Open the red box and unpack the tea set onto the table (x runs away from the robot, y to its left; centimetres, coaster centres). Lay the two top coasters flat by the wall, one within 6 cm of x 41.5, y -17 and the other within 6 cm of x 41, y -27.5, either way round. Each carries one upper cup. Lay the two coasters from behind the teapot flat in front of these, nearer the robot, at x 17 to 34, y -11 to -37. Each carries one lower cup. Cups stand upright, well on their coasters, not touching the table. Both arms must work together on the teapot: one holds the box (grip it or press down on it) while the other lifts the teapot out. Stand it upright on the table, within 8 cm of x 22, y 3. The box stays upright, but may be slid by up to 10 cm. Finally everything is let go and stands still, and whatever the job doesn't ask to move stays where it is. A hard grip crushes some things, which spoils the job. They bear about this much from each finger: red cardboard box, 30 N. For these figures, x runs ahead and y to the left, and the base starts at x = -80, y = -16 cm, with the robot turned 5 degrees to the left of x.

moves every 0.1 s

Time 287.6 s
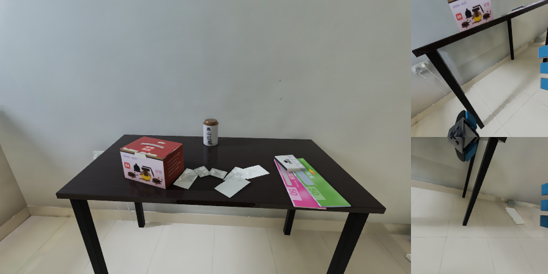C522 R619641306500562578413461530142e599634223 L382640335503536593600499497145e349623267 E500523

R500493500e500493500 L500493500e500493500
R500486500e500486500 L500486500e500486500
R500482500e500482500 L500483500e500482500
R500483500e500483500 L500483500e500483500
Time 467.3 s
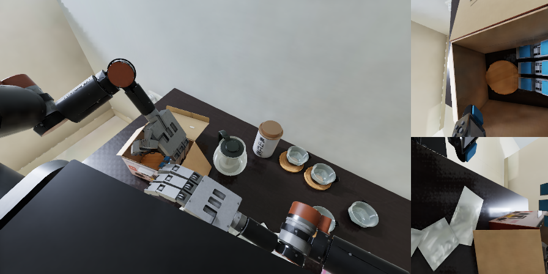C552 R482649291467594501543516411142e604611246 L448648347427562530568571521092e388602346 E524552

hold
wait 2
R499498500
R498496500
R502492499
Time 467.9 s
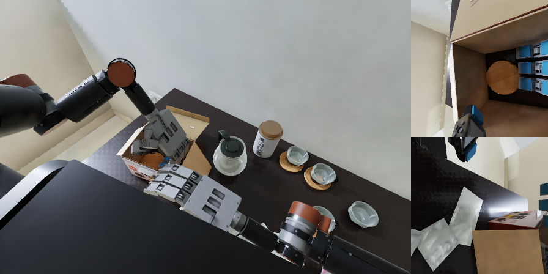C552 R482648291467594501543516411142e605611246 L448648347427561530568571521093e388602346 E524552

R505488498
R518489501500498499500
R530489503501496498500
R536494512503495496500
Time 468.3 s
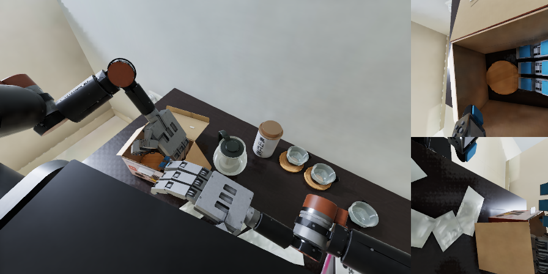C552 R491643291468595500547516413141e613605249 L448648347427561530568571521093e388602346 E524552

R537498518503495496500
R531499527503496495500e512471515
R525500534503495495500
R516502532503496497500
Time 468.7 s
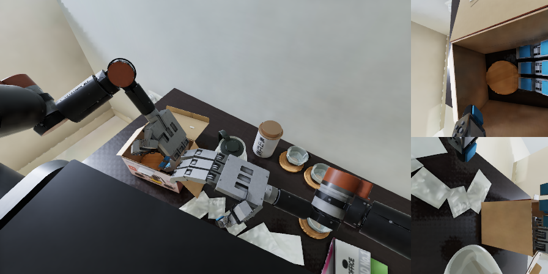C552 R503643301473596500554515417142e618593256 L448648347427561530568571521093e388602346 E524552

R509505528502498497500
R503505517
R500506508
R500504503
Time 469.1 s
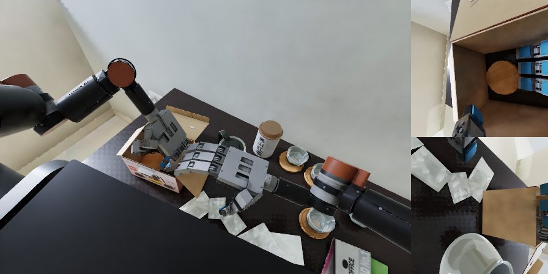C552 R506645309476597502556515418142e612590258 L448648347427561530568571521093e388602346 E524552

Re500505498
Re501505498
hold
hold
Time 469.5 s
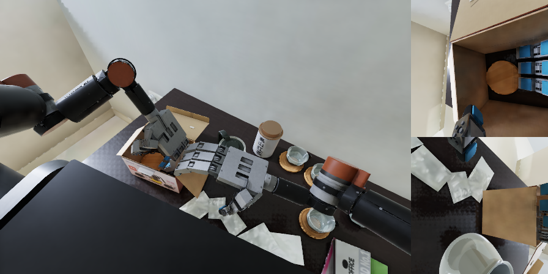C552 R505645309476597502556515418142e612591257 L448648347427561530568571521093e388602346 E524552

hold
hold
hold
hold
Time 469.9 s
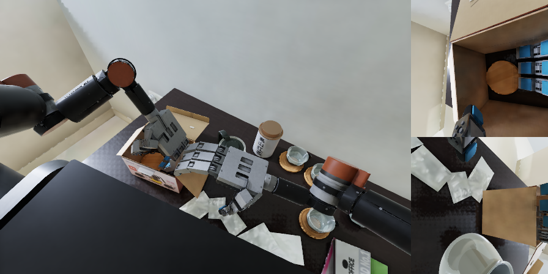C552 R505645309476597502556515418142e612591257 L448648347427561530568571521093e388602346 E524552

hold
R499501500
R498502500
R499503500
R500503500
